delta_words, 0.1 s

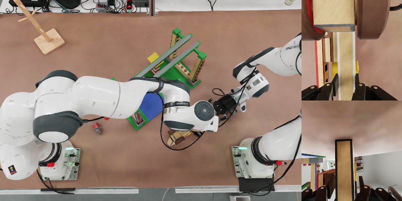R 287 953 256, -81 25 -53, 55 -3 -84, 49. L 193 922 197, 7 100 3, 55 -1 -83, 31. Camera 1036, -1 94 35, 100 1 0

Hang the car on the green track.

R right 3 down 2 away 1 tipaway 1 tipleft 1 open 1 L up 1 tipaway 0 close 31
